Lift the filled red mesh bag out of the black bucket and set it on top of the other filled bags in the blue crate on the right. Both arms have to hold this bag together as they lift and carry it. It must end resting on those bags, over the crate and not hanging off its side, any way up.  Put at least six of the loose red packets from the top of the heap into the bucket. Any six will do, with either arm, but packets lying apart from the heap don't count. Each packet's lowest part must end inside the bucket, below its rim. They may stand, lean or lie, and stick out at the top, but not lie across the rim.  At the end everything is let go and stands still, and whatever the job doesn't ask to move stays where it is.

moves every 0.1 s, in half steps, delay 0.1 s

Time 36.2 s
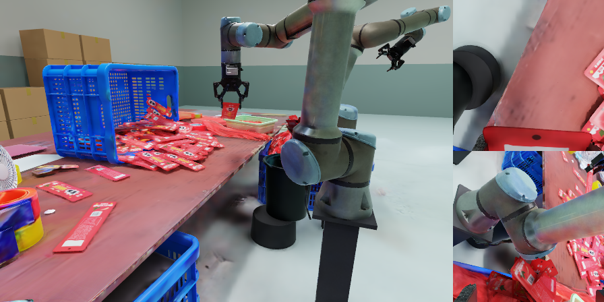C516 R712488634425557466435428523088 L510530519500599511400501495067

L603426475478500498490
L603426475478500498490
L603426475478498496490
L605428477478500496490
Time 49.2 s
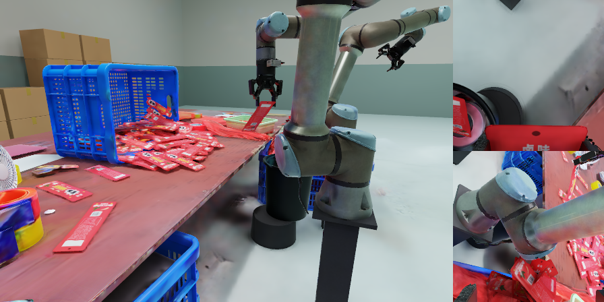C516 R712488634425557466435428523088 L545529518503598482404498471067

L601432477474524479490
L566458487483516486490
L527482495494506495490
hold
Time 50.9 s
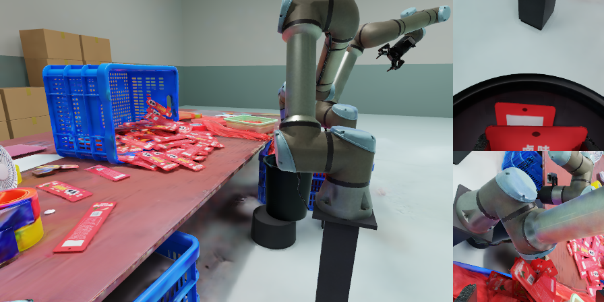C516 R712488634425557466435428523088 L579600536506589455401500486067

L513560489
L502516496
hold
hold
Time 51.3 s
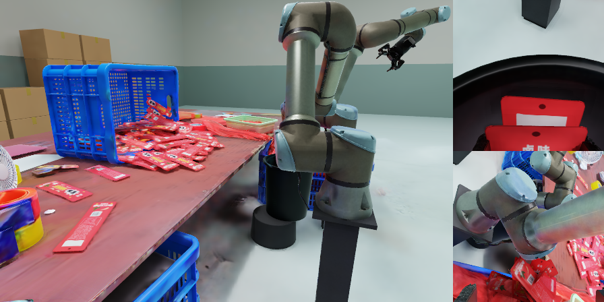C516 R712488634425557466435428523088 L581607535506588453401499486067

hold
L500500500500500500520
L500500500500500500520
L500500500500500500520
L500500500500500500516
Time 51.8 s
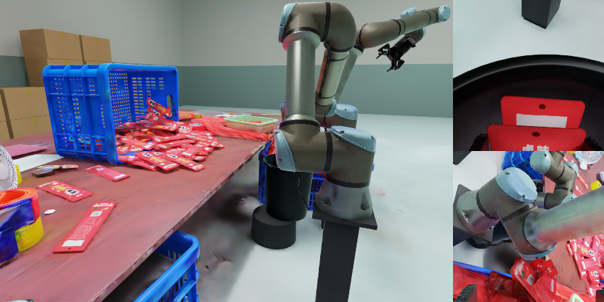C516 R712488634425557466435428523088 L581607535506588453401499486083

hold
hold
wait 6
L491458511504502500500
L481416524508504501500
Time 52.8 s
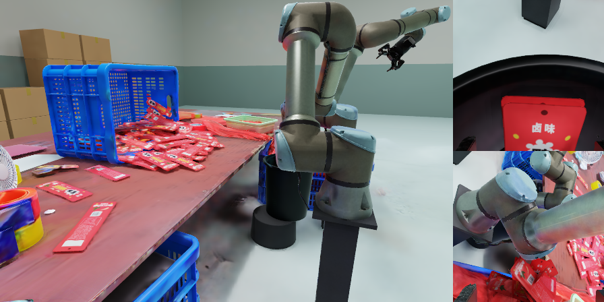C516 R712488634425557466435428523088 L580606535506588453401499486087

L453390529520508500500
L433400521526512499500
L412408513536516500500
L406412512538518500500
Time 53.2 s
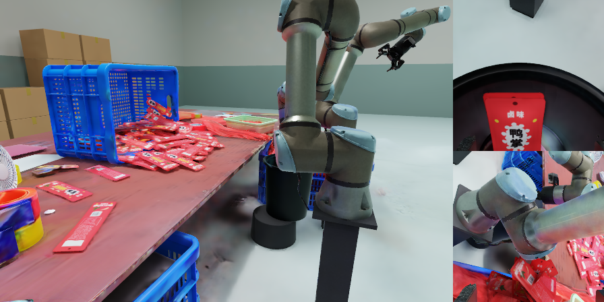C516 R712488634425557466435428523088 L570587539503594466400501493087

L437446507526510501500
L472476503510504499500
hold
hold
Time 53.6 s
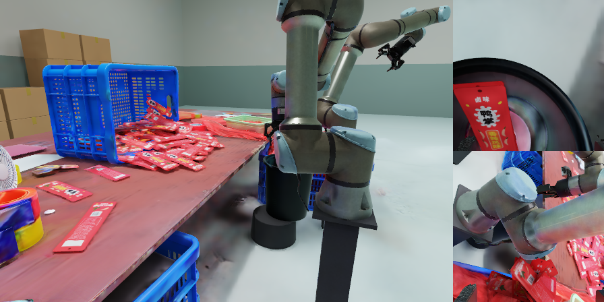C516 R712488634425557466435428523088 L562580540502597477400502498087

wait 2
L496502504502500498500
L482504514507502495500
L461508530511504487500
L435512541516504482500
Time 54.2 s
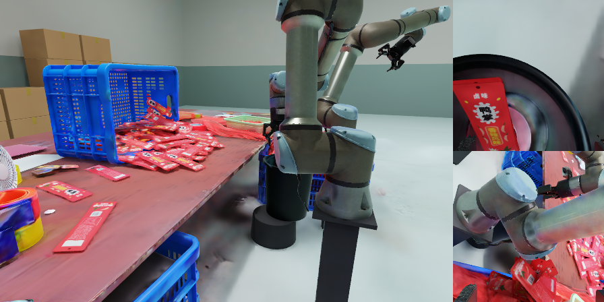C516 R712488634425557466435428523088 L559581542505598480400505499087

L412514553522506478500
L387514558530508479500
L361514559538512480500
L337512553544512483500
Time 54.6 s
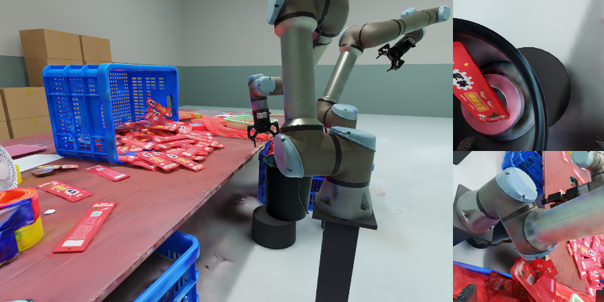C516 R712488634425557466435428523088 L539583553518598498402518506087

L317508540547514489500
L302504525551514495500
L294500508552514504500
L292498490551514510500
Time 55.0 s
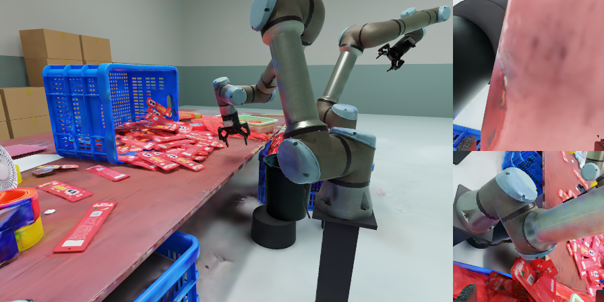C516 R712488634425557466435428523088 L504584558524593527404518521087

L300496472547514515500
L314496456542512519500
L337494448536510520500
L365494447530508519500
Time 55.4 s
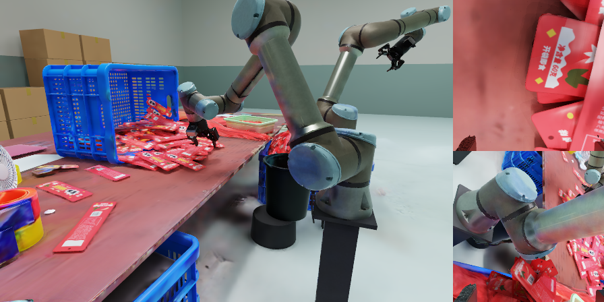C516 R712488634425557466435428523088 L469583552517585550405500531087

L398496457520506516500
L439498471513504511500
L475500487506502505500
L494500497
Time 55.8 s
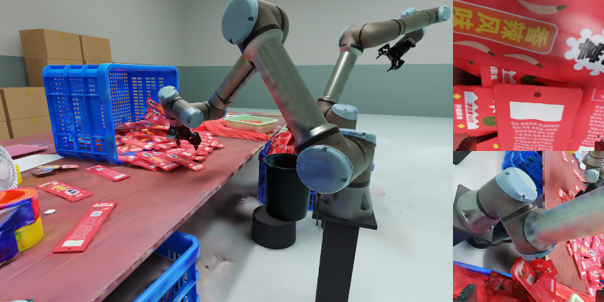C516 R712488634425557466435428523088 L456582546512580558406489534087

hold
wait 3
L500514500
L500524502500502500500
L500524502
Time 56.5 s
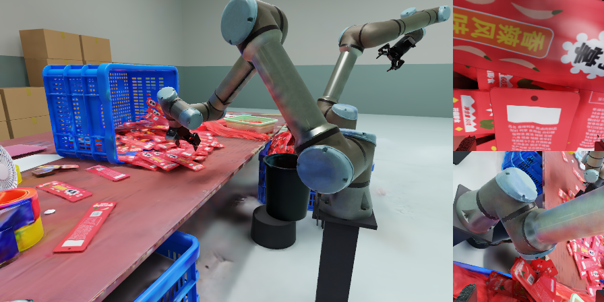C516 R712488634425557466435428523088 L456584546512580558406490534087

L500524504500504502500
L498526504500504502500
L498522504
L500514502
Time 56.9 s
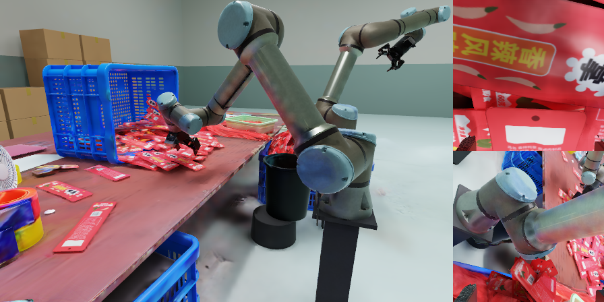C516 R712488634425557466435428523088 L455589546513581558407489536087

L500508502
L500508500
L500508500
L500506500
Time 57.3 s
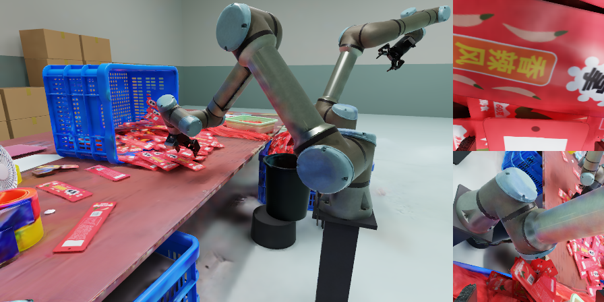C516 R712488634425557466435428523088 L455590546513580558407489536087

L500508500
L500504500500500500460
L502502500500500500460
L500500500500500500460
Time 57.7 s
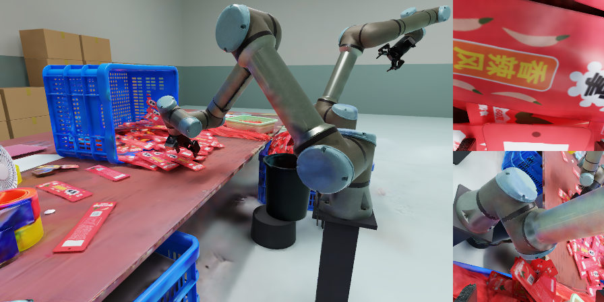C516 R712488634425557466435428523088 L455591547513580558407489536072

L500500500500500500460
L500500500500500500462
L500500500500500500462
L500500500500500500462
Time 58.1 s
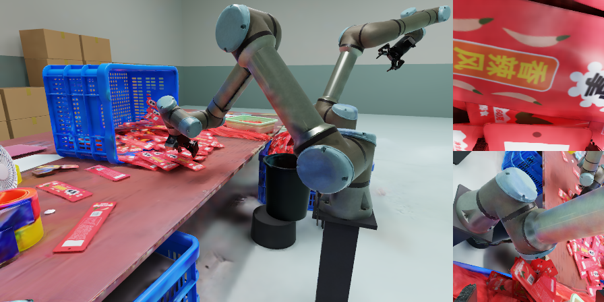C516 R712488634425557466435428523088 L455591546513580558407489536067

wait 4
L508464499
L517430496498500500490
L541406488492498499490
L560414480486494498490
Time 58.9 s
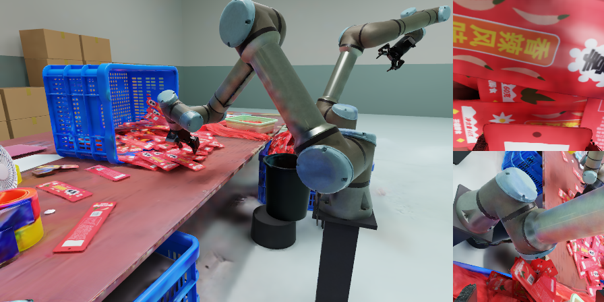C516 R712488634425557466435428523088 L458582546513581556407490536067

L585422473482492500490
L594426470480492500490
L602428469478492500490
L600430469478490500490
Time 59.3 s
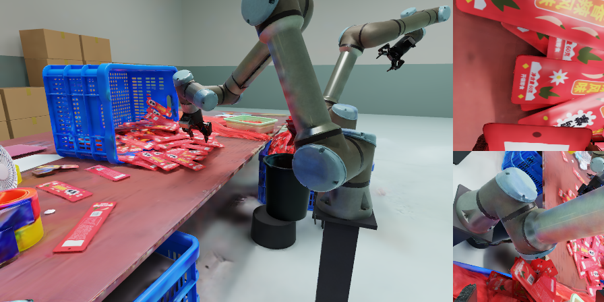C516 R712488634425557466435428523088 L475569540511588546405495532067

L602430469478490500490
L600430467480490500490
L602428467480492498490
L602430467480492500490
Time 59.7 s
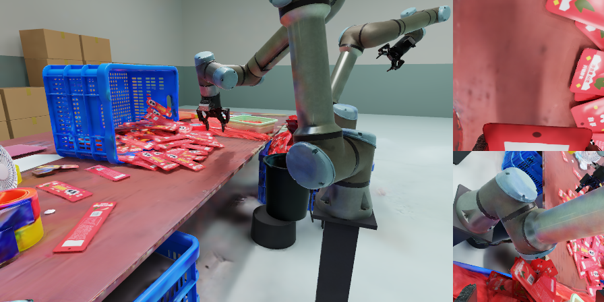C516 R712488634425557466435428523088 L493556534509593534404500527067

L602430469478492500490
L600430469478490500490
L600428467478490498490
L600428469480490500490
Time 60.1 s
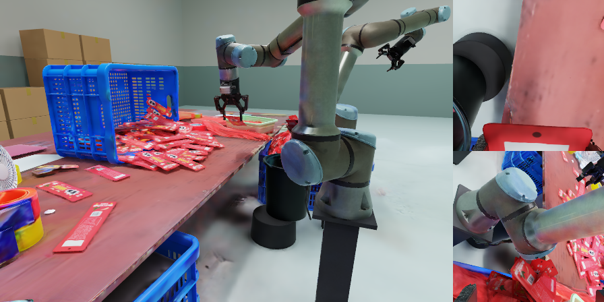C516 R712488634425557466435428523088 L512544528509597521402505521067

L602428469478492500490
L602430469478492500490
L600428467478492498490
L600428467480490500490
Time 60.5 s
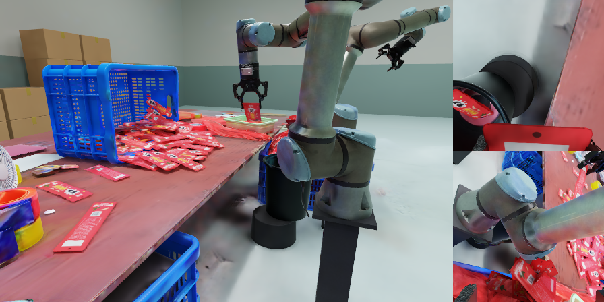C516 R712488634425557466435428523088 L531531522509599507401508514067

L600428469480490500490
L602430469480490500490
L600430467478492498490
L600430467478492500490
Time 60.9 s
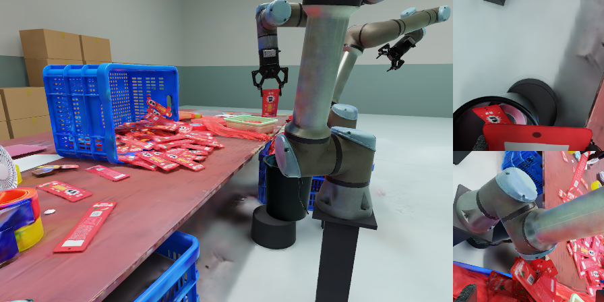C516 R712488634425557466435428523088 L549519516510599494401510507067

L565454479488494499490
L527480493
hold
hold
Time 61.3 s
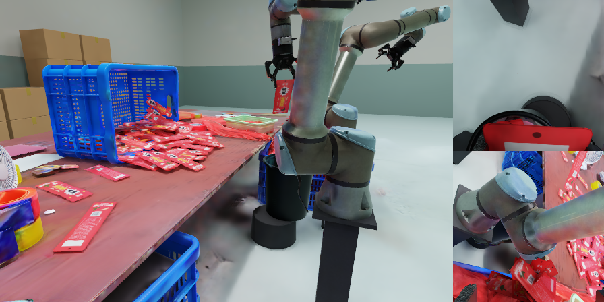C516 R712488634425557466435428523088 L557513514510599489401511504067

hold
L503512510498500502490
L512550540494498501490
L524606575488494501490
L540666599484490500490
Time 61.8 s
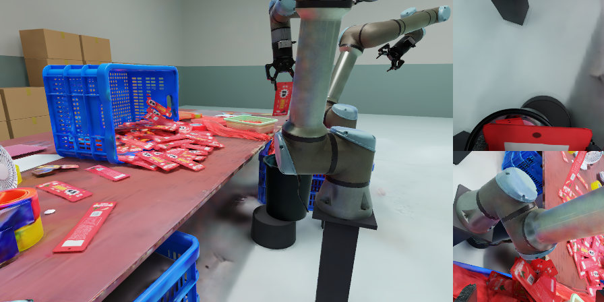C516 R712488634425557466435428523088 L559521520510598486401510502067

L553712604479488504490
L563748589477488506490
L568766564477486508490
L567768531477486508490
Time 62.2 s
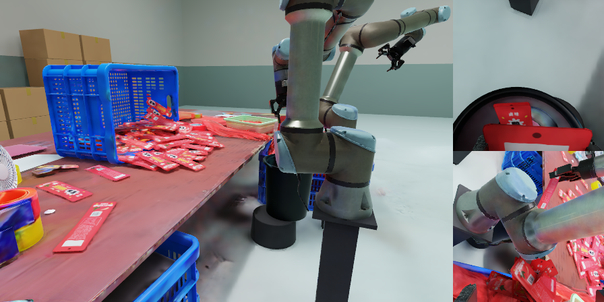C516 R712488634425557466435428523088 L570564537509596474400507493067

L562750503479488508490
L550716481481490508490
L537666470485492506490
L523604476489494505490
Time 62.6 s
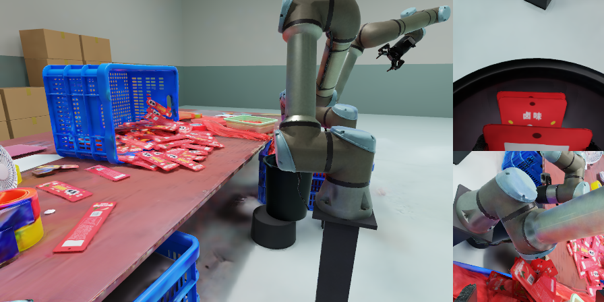C516 R712488634425557466435428523088 L579605536506593463401501486067

L509546487
L502512496
hold
hold
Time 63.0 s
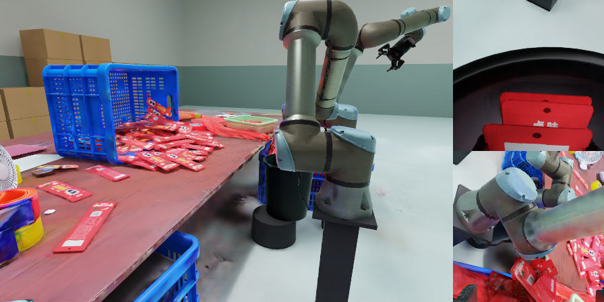C516 R712488634425557466435428523088 L581610534506592461401500484067

hold
L500500498500500500520
L500500500500500500520
L500500500500500500520
L500498502500500500516
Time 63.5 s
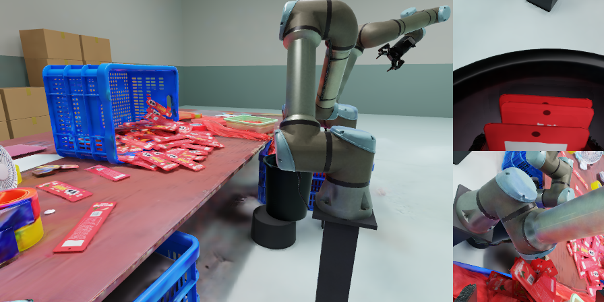C516 R712488634425557466435428523088 L581610534506592461401500484084

hold
hold
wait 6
L495462508504498502500
L488424517506496505500
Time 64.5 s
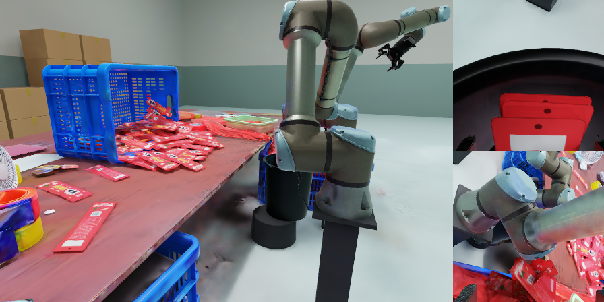C516 R712488634425557466435428523088 L581609534506592461401500484087

L474412517515490510500
L463430510521484512500
L452450499528478517500
L448458494530476517500
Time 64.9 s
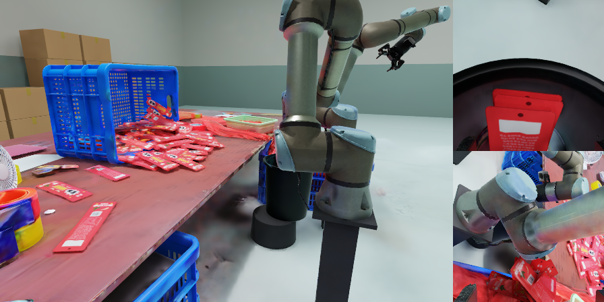C516 R712488634425557466435428523088 L575595537502596472403495475087

L445464492532476520500
L445464492532476520500
L444464494532474520500
L445464492532474520500
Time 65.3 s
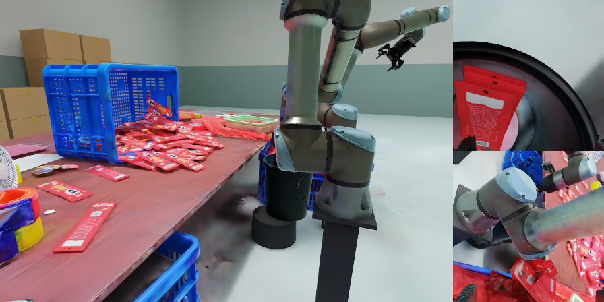C516 R712488634425557466435428523088 L564589535492599492409490459087

L464476496521484512500
L486490497509494507500
L502500500
hold
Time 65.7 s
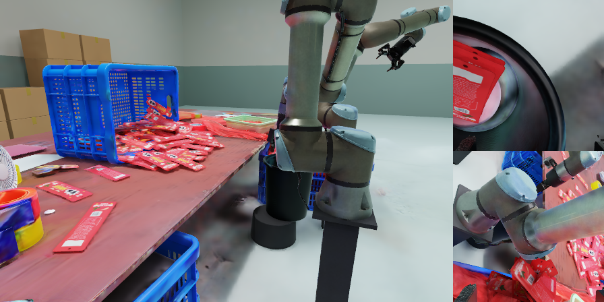C516 R712488634425557466435428523088 L560586535487599500413489452087

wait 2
L494500503
L477504510504496498500
L452510519510494499500
L425516524516490502500
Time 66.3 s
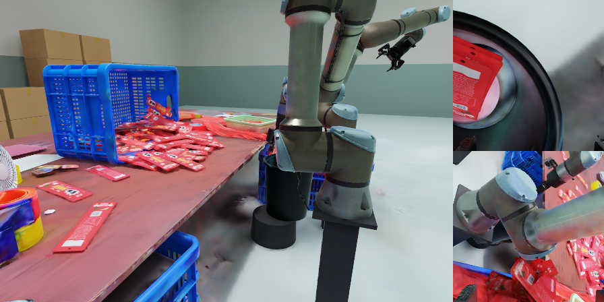C516 R712488634425557466435428523088 L556586537487599503414490450087

L401518525522488504500
L377516525525484507500
L355516517527480509500
L339514505527478511500
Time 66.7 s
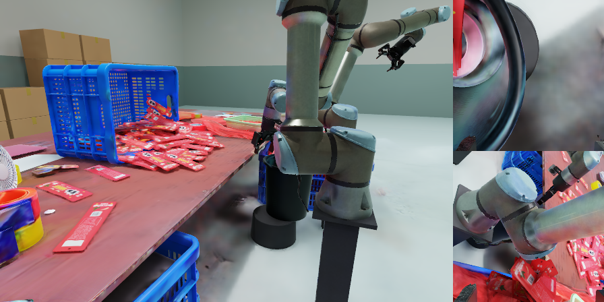C516 R712488634425557466435428523088 L535589541482597517420496441087

L328510489529478513500
L324504473528478517500
L324500455526476519500
L330498439524476521500
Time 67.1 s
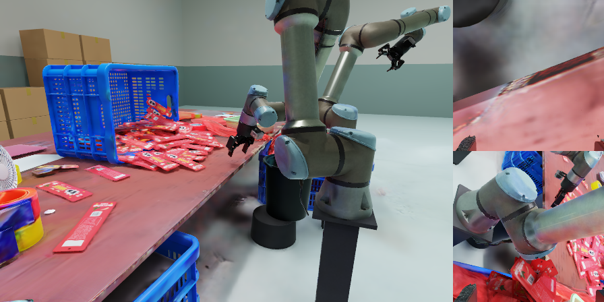C516 R712488634425557466435428523088 L503589538469590531429500429087

L341496428522476520500
L360494420520478520500
L380492421516480520500
L405492427512484517500
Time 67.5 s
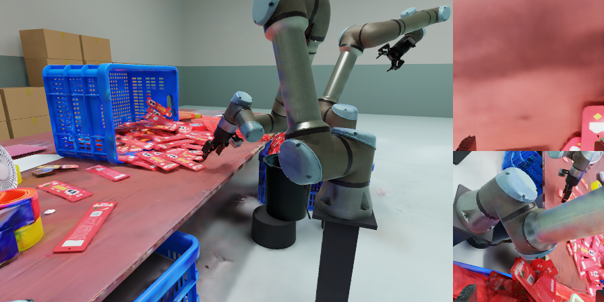C516 R712488634425557466435428523088 L479588526455581537439502421087

L430494442507486513500
L460496461503492506500
L482500482
L496502496
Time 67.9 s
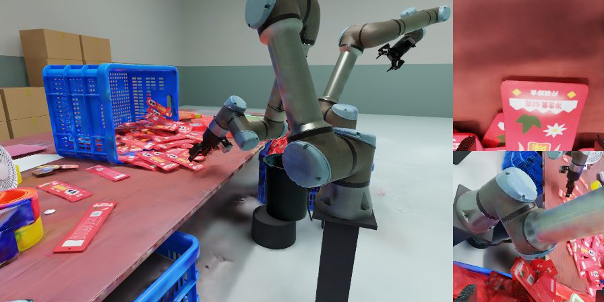C516 R712488634425557466435428523088 L467586517446576537445502416087

L500504500
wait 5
L498512500
L496524500500504500500
L496524498
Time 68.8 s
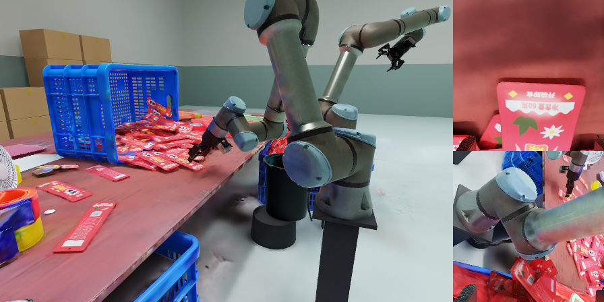C516 R712488634425557466435428523088 L467588516446576537445502417087

L496524498
L496526498500502502500
L496524498
L496514500
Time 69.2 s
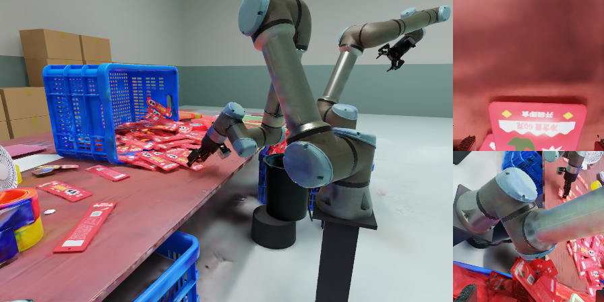C516 R712488634425557466435428523088 L466593516447575538443501418087

L498508500
L500510500
L500508498
L500508498
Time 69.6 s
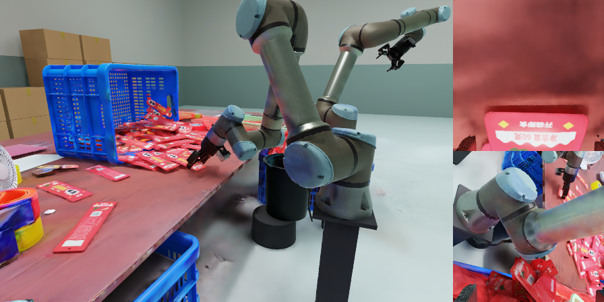C516 R712488634425557466435428523088 L466594516447575538443501418087

L500506498
L500504500500502500460
L500502500500502500460
L500502500500500500460
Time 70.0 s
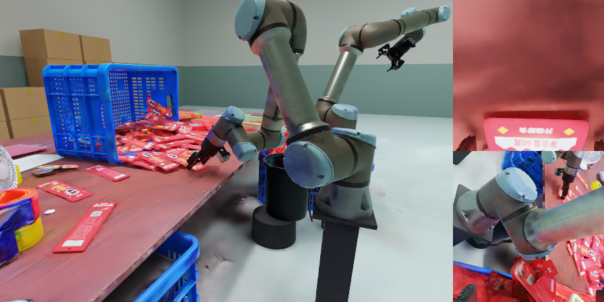C516 R712488634425557466435428523088 L466595516447575539442501418079

L500500498500498500460
L500500498500498500462
L500500498500500500462
L500500500500500500462
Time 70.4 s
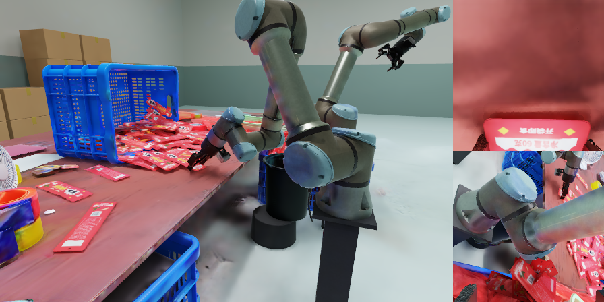C516 R712488634425557466435428523088 L466595516447575538443501418067

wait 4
L510464499498502498490
L518426498494504495490
L548404499489512491490
L571412498483518488490
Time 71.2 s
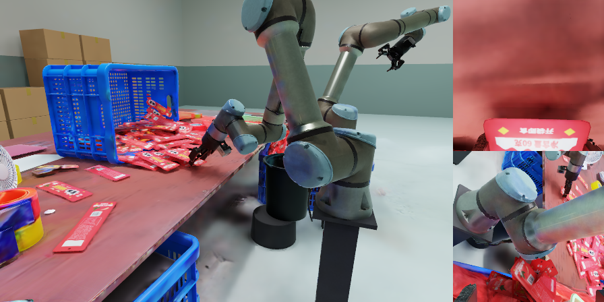C516 R712488634425557466435428523088 L469585516450578537441500420067

L599422497478522483490
L607424496476524481490
L613428496474526481490
L613426496474526481490
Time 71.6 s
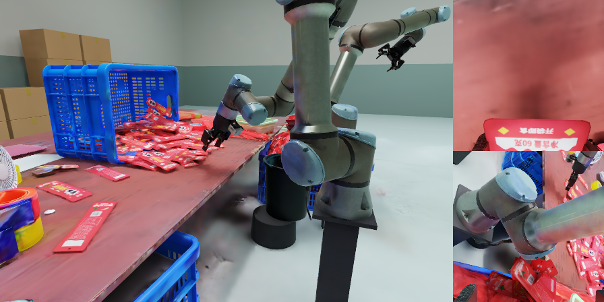C516 R712488634425557466435428523088 L488572514465589530429496430067

L613426496474526481490
L613424496474524481490
L611426496474526481490
L613426496474526481490
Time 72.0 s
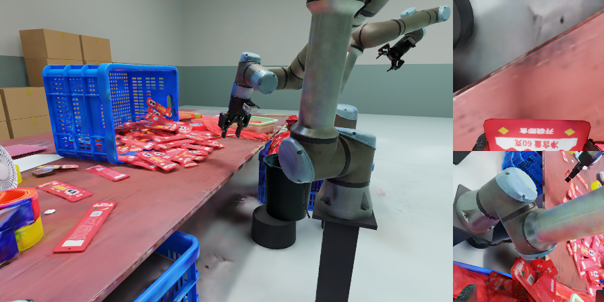C516 R712488634425557466435428523088 L509559513480596518418494443067

L613426496474526479490
L613426496472524479490
L613426494472524479490
L613426494474526481490
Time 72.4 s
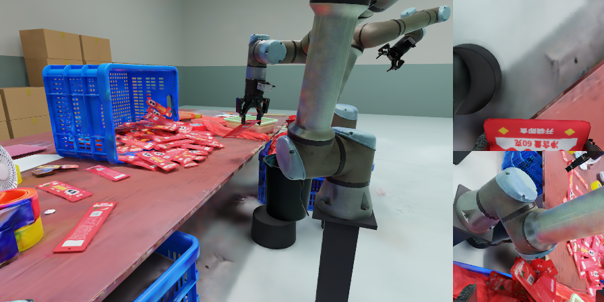C516 R712488634425557466435428523088 L530546512495600502410496458067

L613426494474526481490
L613426496474526481490
L613428494472526479490
L613428494474526479490
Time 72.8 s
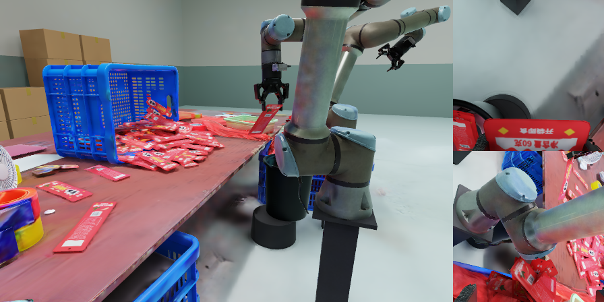C516 R712488634425557466435428523088 L550532511506599485404502473067

L571454498483516486490
L530480501494506495490
L498502500
L500500502
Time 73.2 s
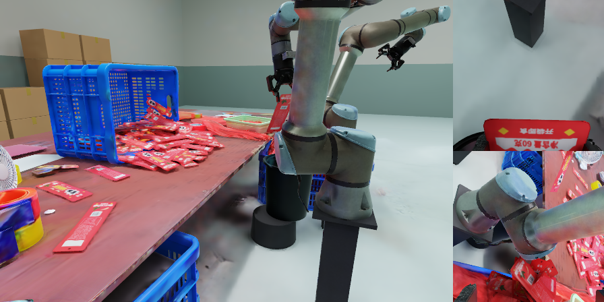C516 R712488634425557466435428523088 L559527510511597477402506480067

hold
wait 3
L503510510
L510544535496502500490
L521592567494502499490
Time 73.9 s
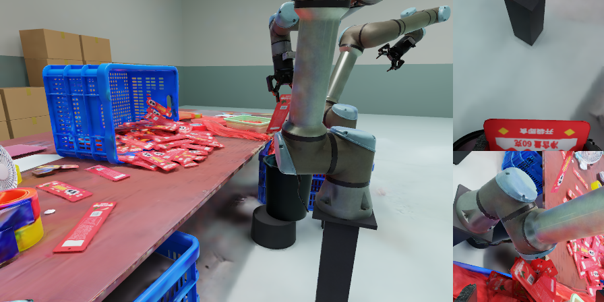C516 R712488634425557466435428523088 L560529513510597477402506480067

L534642592490502501490
L546682599490502501490
L556712593488504503490
L560730575488504503490
